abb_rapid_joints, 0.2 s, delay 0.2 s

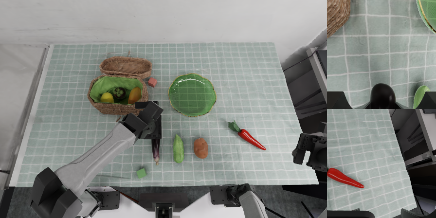R joints -53 63 70 -63 -8 -38, 145 -495 208, 45 -35 -83, -27 -93 25, 74. L joints -40 105 77 -45 2 -39, 259 36 61, 20 -21 -96, -5 -98 20, 37. Camera 149 0 755, 33 -1 -94, -4 -100 0
T_ROB_R: MoveAbsJ [-52.9,63.1,69.6,-63.1,-8.2,-38.3], vmax, fine, tool0;
T_ROB_R: g_MoveTo 73.6;
T_ROB_L: MoveAbsJ [-40.4,104.5,76.8,-45.5,1.9,-38.7], vmax, fine, tool0;
T_ROB_L: g_MoveTo 36.9;

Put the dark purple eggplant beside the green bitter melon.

T_ROB_R: g_MoveTo 73.7;
T_ROB_L: MoveAbsJ [-41.9,107.7,74.1,-41.6,1.6,-39.6], vmax, fine, tool0;
T_ROB_L: g_MoveTo 0.0;
